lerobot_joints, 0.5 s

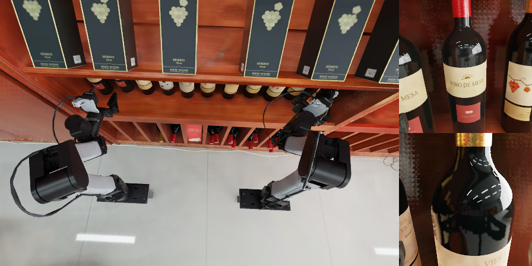R joints -16 102 29 73 27 1, 390 -491 164, 73 -68 1, -68 -73 -2, 97. L joints 26 88 19 69 31 0, 373 386 175, 100 -8 0, -8 -100 0, 90. Camera -10 -14 837, 33 0 -94, 5 -100 1
{"right_j1.pos": -15.8, "right_j2.pos": 101.5, "right_j3.pos": 29.1, "right_j4.pos": 73.4, "right_j5.pos": 27.3, "right_j6.pos": 0.7, "right_grip.pos": 99, "left_j1.pos": 25.7, "left_j2.pos": 88.0, "left_j3.pos": 18.9, "left_j4.pos": 69.1, "left_j5.pos": 30.5, "left_j6.pos": 0.0, "left_grip.pos": 92}

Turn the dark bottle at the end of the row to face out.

{"right_j1.pos": -13.3, "right_j2.pos": 109.6, "right_j3.pos": 41.0, "right_j4.pos": 68.4, "right_j5.pos": 43.7, "right_j6.pos": 0.2, "right_grip.pos": 99, "left_j1.pos": 25.7, "left_j2.pos": 88.0, "left_j3.pos": 18.9, "left_j4.pos": 69.1, "left_j5.pos": 30.5, "left_j6.pos": 0.0, "left_grip.pos": 92}
